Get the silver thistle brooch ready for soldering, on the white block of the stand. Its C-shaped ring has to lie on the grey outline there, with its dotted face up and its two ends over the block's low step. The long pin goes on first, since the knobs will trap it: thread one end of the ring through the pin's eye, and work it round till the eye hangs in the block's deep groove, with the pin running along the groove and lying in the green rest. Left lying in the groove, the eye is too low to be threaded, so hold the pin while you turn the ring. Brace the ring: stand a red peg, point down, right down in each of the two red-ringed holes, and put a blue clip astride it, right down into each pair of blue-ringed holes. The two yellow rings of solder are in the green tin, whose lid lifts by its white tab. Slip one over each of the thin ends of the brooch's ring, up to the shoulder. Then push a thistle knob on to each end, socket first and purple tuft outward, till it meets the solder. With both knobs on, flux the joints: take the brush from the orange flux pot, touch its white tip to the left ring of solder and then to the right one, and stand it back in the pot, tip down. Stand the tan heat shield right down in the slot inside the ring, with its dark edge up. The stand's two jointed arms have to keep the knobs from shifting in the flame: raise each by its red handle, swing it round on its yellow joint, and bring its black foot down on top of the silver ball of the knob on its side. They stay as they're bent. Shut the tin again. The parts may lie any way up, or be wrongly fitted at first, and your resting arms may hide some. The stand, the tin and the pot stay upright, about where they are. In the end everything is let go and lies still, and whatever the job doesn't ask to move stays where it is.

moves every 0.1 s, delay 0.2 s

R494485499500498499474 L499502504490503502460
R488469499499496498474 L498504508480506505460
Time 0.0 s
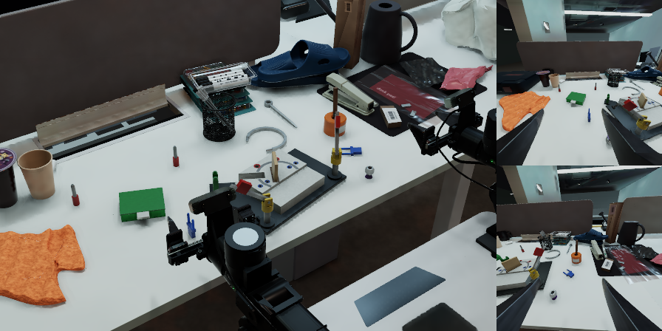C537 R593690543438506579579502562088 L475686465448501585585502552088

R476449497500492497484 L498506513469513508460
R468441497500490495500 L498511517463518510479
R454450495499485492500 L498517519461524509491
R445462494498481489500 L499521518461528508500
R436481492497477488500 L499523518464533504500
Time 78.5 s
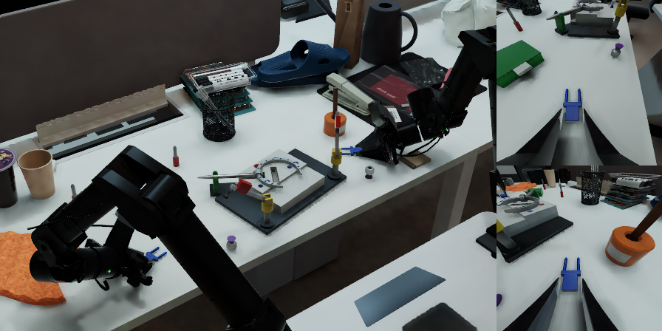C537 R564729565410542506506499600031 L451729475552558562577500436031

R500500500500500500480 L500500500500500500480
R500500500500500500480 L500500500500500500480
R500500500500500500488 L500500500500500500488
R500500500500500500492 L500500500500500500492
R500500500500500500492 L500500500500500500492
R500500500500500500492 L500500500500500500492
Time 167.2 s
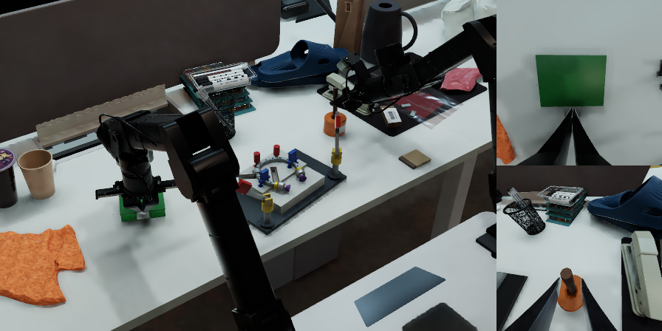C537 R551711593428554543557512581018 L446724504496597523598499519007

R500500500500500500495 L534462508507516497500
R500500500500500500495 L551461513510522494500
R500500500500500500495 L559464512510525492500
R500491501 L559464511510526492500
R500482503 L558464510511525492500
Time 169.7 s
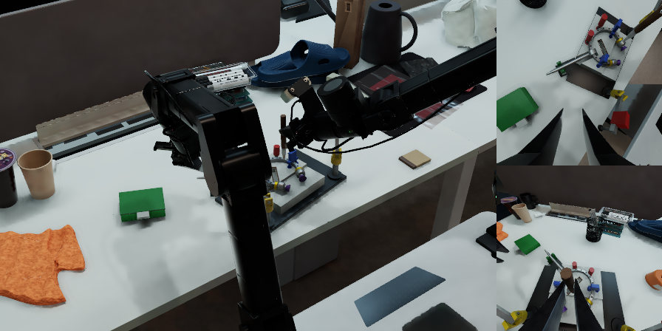C537 R514692527431546556562498578011 L481700508526591533593486466027

R499517501501503502490
R499518502
R500510501
R500503501
R500497501
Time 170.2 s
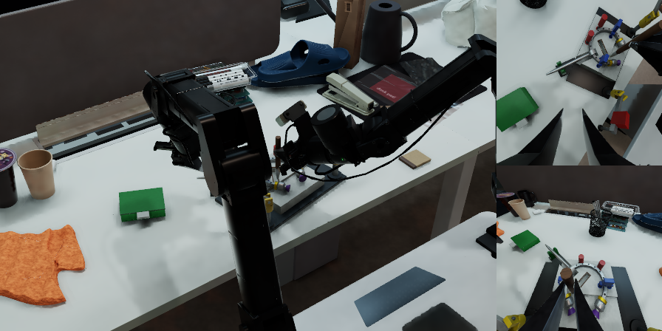C537 R514701525431545558563498577011 L481700508526591533593486466027

R500498501
hold
hold
hold
hold
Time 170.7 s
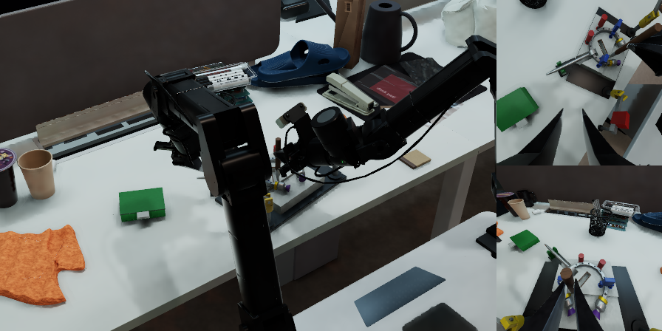C537 R513701525431544558564498577011 L481700508526591533593486466027

hold
hold
R500502498501500501490
R499505497
R499505496
R500503497
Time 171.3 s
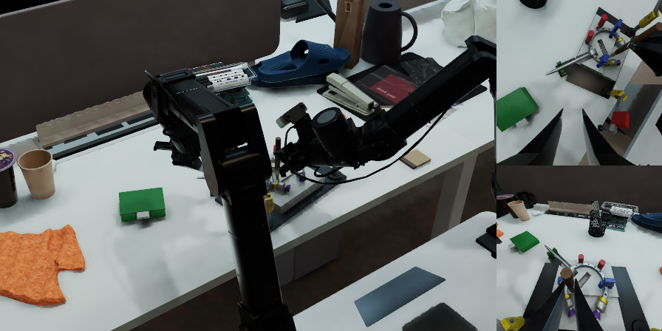C537 R513701525431542559564499577011 L481700508526591533593486466027

R500501497
R500501497
R500501498
hold
hold
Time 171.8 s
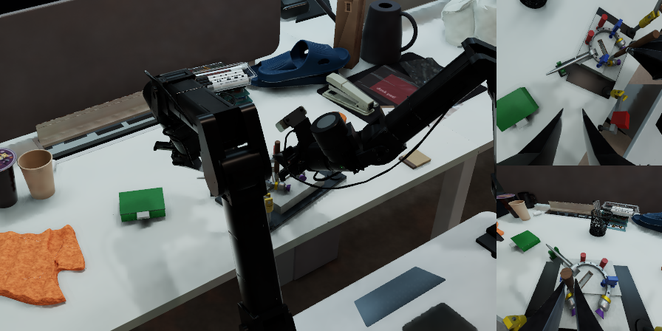C537 R513702524431542559565498576011 L481700508526591533593486466027

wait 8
R506501506
R513501514
R518499520
R518496522
R516495520
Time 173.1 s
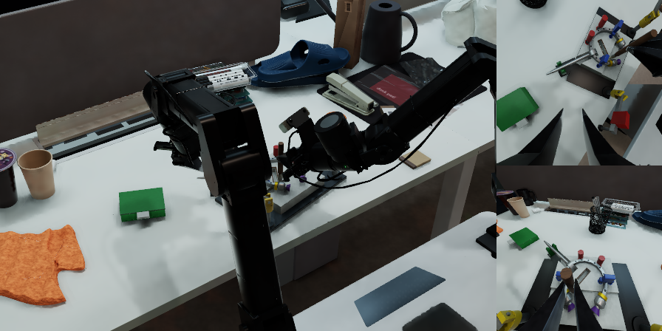C537 R517703527432544558564499577011 L481700508526591533593486466027

R515495518
R511495513
R507495507
R505495504
R505496503
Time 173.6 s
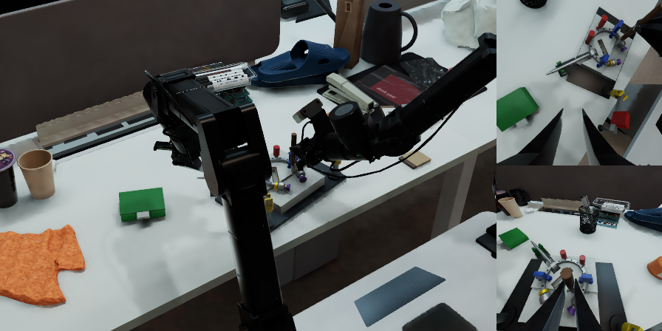C537 R522703533431544558564499577011 L481700508526591533593486466027

R504496503
R502497503
R502497503
R502497503
R502497503
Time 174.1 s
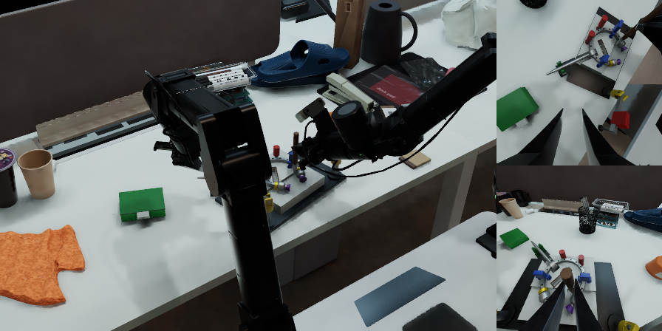C537 R523703533431543558564499577011 L481700508526591533593486466027

R502498503
R501499502
R501499502
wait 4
R496499499
R492499498
R492491498
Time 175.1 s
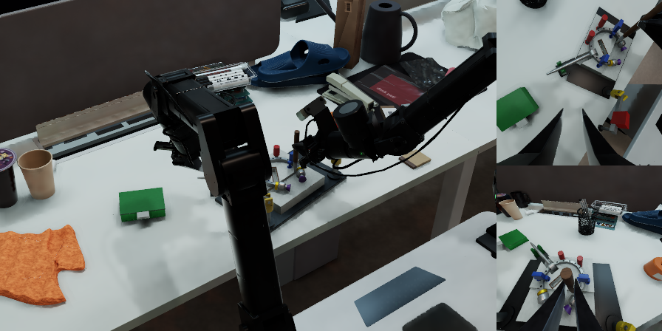C537 R524702534431542559564499576011 L481700508526591533593486466027

R495485497
R498478498
R499476498
R507477510499498498490
R513478523499497497490
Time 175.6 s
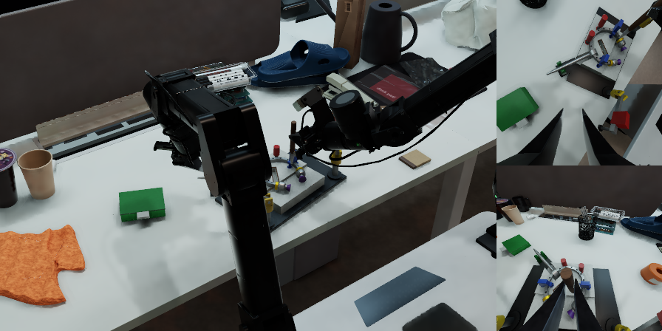C537 R522694534431541560565499576011 L481700508526591533593486466027

R521477539498496497490
R525478546498495496490
R527485550498494497490
R528492551498493497490
R527504551498493498490
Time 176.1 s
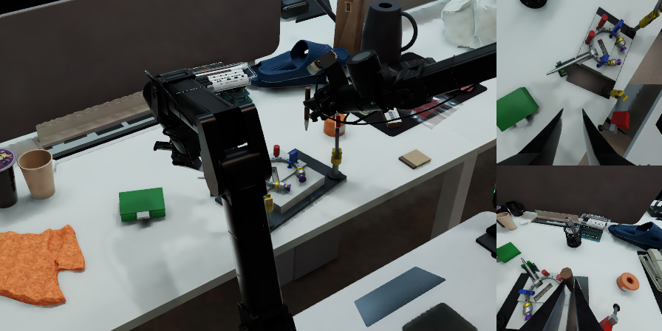C537 R533682555432544558564498577011 L481700508526591533593486466027

R526510551499492499490
R524522549500492500490
R522525548501492502490
R516526540502493503490
R512526532502494503490
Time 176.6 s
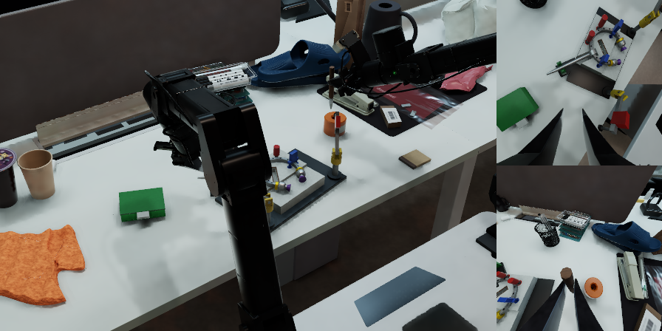C537 R549690582430547555561498579011 L481700508526591533593486466027

R503522516502495503490
R498521505501496503490
R494511498501496502490
R496504498500497502490
R496499498500497502490
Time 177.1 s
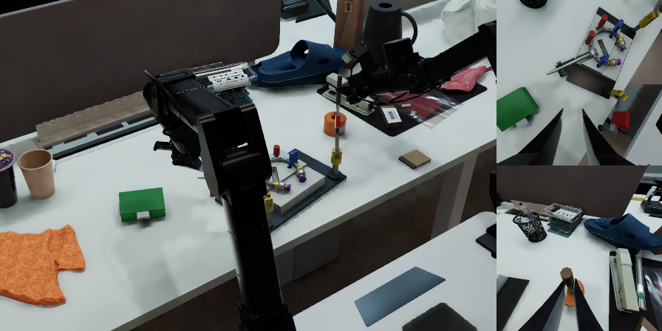C537 R553701591428545553558498581011 L481700508526591533593486466027

R496500497
R496501497
R497502497
R498501498
hold
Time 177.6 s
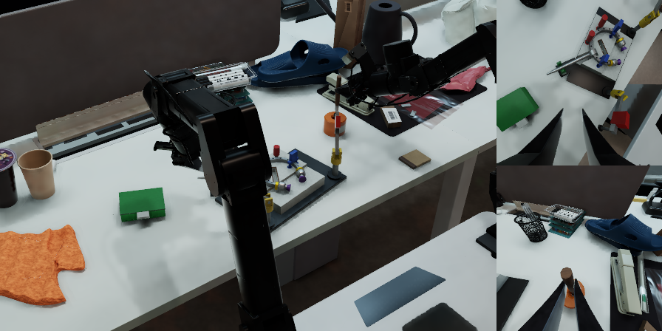C537 R552701590427543552557498582011 L481700508526591533593486466027

hold
hold
hold
R500505500
R500510500501500501490
R500516500
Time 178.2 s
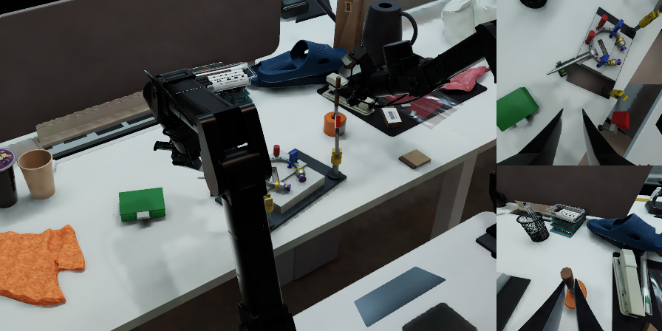C537 R552701590426543551556498583011 L481700508526591533593486466027

R500518500
R500518500
R500517500
R500510500
R501503499
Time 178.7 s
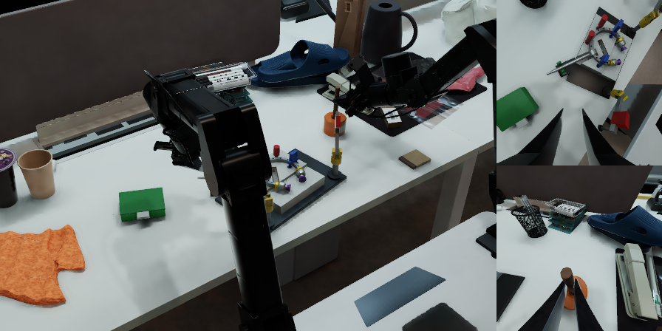C537 R552709590426542552556498583011 L481700508526591533593486466027

R501501499
hold
hold
hold
R500501500500500500540
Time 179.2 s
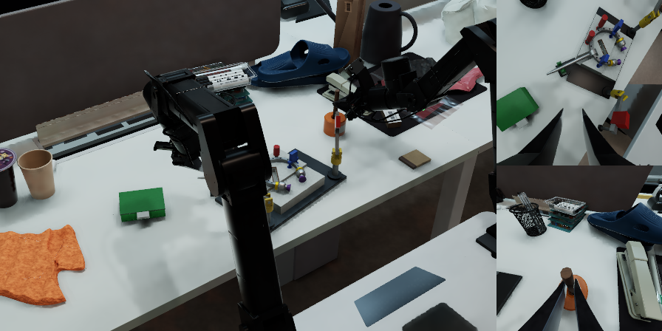C537 R552710590425542552556498583011 L481700508526591533593486466027

R500500500500500500540
R500500500500500500540
R500501500500500500523
R500501500500500500509
R500500500
hold
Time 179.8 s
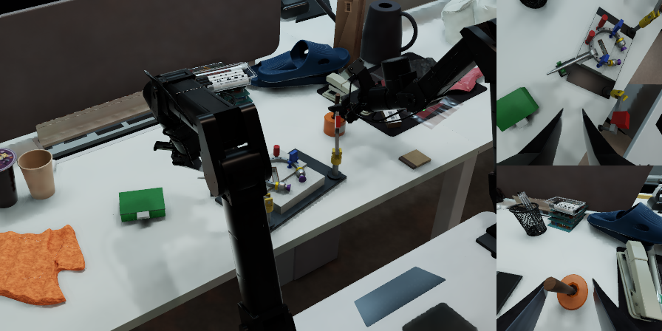C537 R552710590425542552556498583061 L481700508526591533593486466027

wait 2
R506495496
R511491492
R515486489
R516486487500500499500
R526495473499499487500
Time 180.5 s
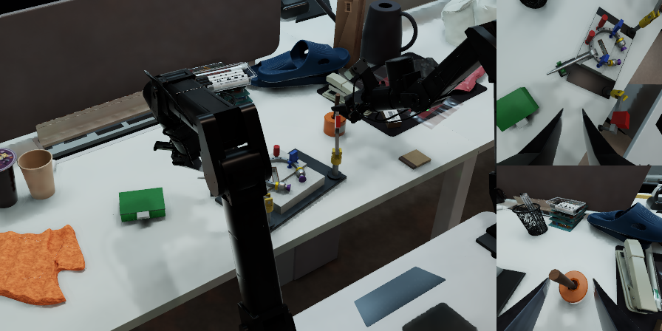C537 R555708588425541552557498582061 L481700508526591533593486466027

R536503460499498475500
R545513452498495462500
R549519448497491454500
R547521450496486450500
R544519456496482450500
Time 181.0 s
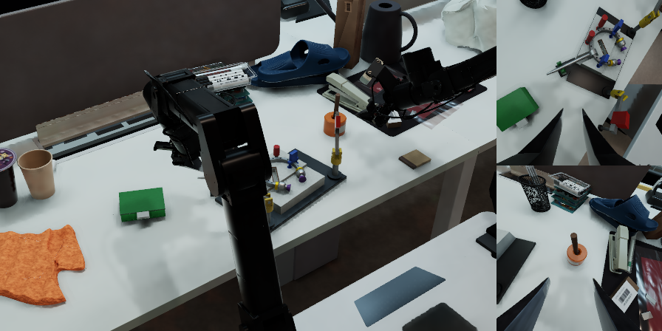C537 R572707571444567548547478585061 L481700508526591533593486466027

R539517465496479451500
R536514470495477452500
R530512478494474454500
R528511482492473455500
R524510488491472456500
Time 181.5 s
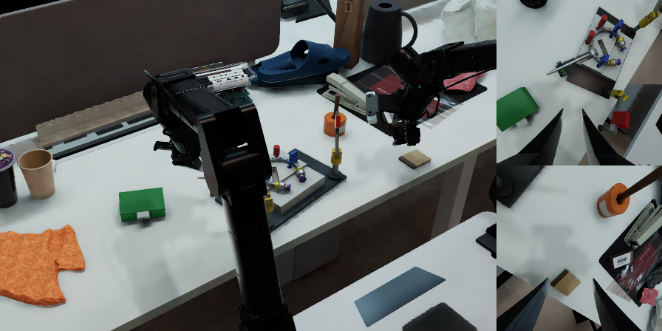C537 R587713556491594532494467594061 L481700508526591533593486466027

R521507492490471458500
R516504496492475466500
R513502498493480473500
R510499499496489484500
R508498498498495491500
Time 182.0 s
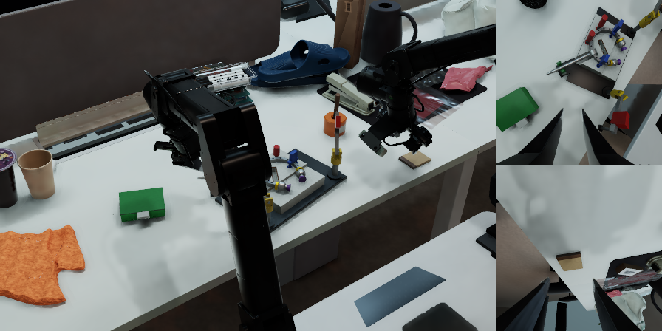C537 R594716554531592526446495584061 L481700508526591533593486466027

R507497498499498495500
R505497498499499496500
R505497498499499497500
R505498497499499497500
R504498498
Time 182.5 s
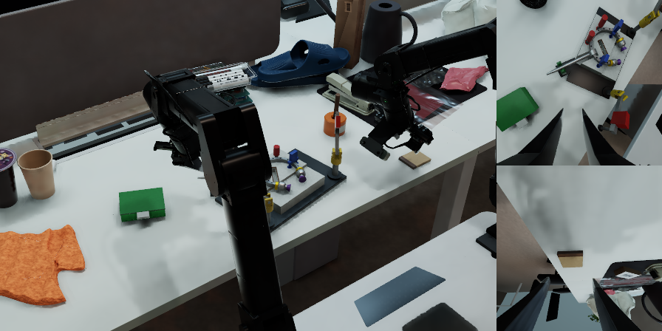C537 R595716555535590526443498582061 L481700508526591533593486466027

R503499499
R502499499
hold
hold
hold
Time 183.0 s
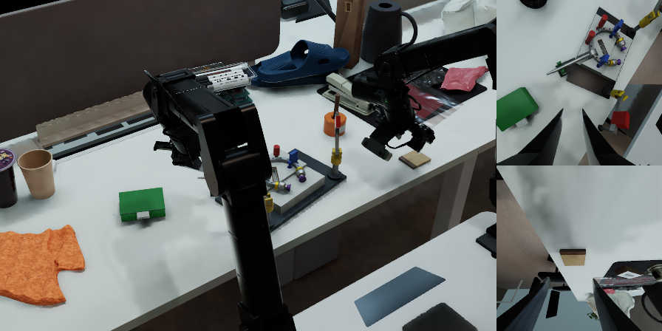C537 R596716554536590525442500582061 L481700508526591533593486466027

hold
R501507501
R502514502
R502518504
R501520505
R501520505
R501520504
R501519504
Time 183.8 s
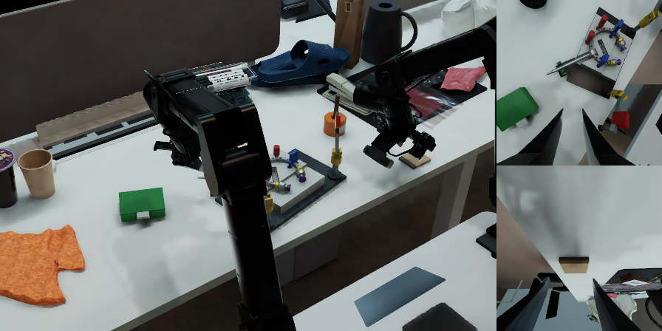C537 R597723554537590525442501582061 L481700508526591533593486466027

R501519504
R500512504
R500506503
R499503501
R500502501
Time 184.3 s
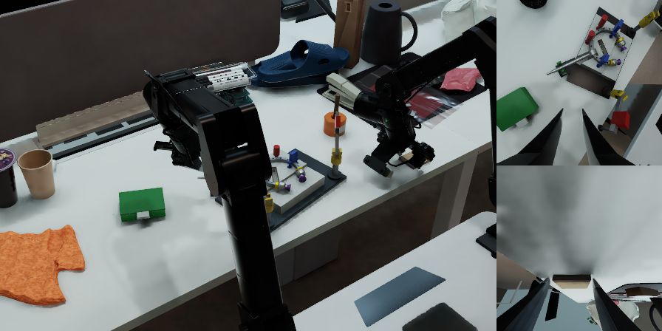C537 R598729556536590525442500582061 L481700508526591533593486466027

R500502501
R500502500
R500502500
R500502500
R500502500
R499502500
R499502500
hold
R499502500
R499502500
R498502499499499500480
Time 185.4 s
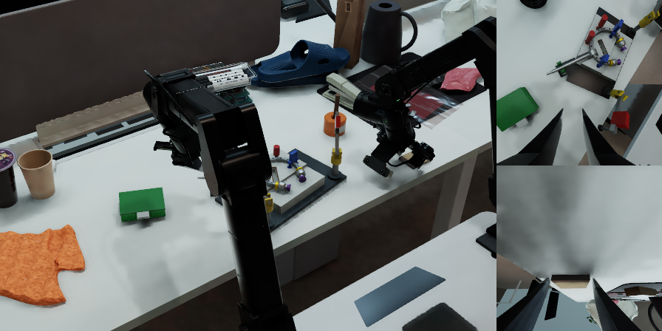C537 R598729556537589526442500581061 L481700508526591533593486466027

R498502499499499500480
R498502499499500501487
R499501499499500501492
R498501498499500501492
R498501498499500501492
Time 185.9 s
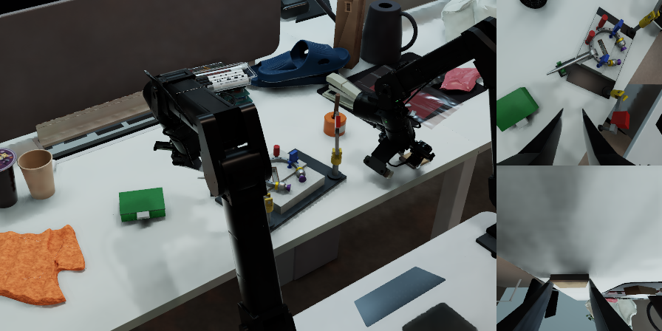C537 R598729556538589527441500581049 L481700508526591533593486466027

R498501499
R499501499
R499501499
R498501498
R498491498
R499481498
R496468494500502505490
R495458492503503507490
R488445485504506514490
R482436479504509519490
R475431475502511524490
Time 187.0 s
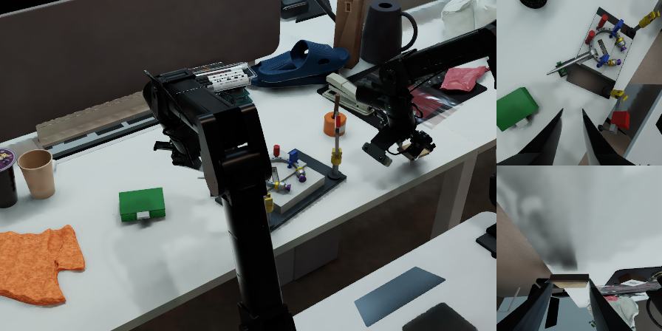C537 R594717553526593525445493583049 L481700508526591533593486466027

R472433473501511526490
R465439472499512529490
R458444473497512532490
R447455475493511535490
R439463477491510537490
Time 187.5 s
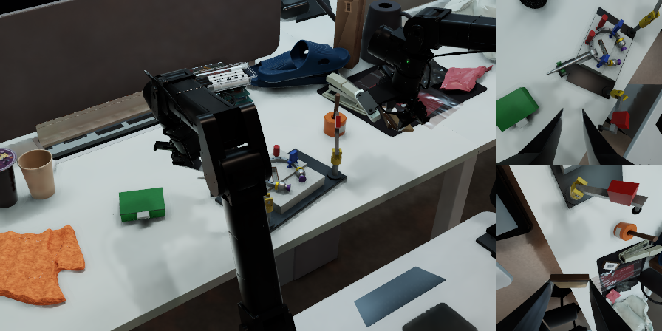C537 R577689541487596524467473590049 L481700508526591533593486466027

R430480482489508537490
R426491486488506537490
R426506491487503533490
R426513494487501531490
R429520498487499528490
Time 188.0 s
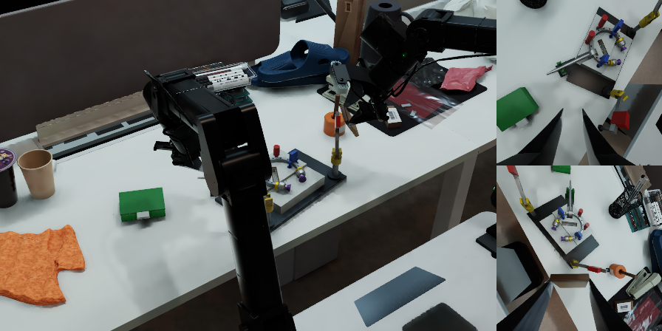C537 R545686532441580510490481598049 L481700508526591533593486466027

R431522499488498526490
R441521501491497521490
R449519501493497518490
R469515502496498512490
R484514501499500508490
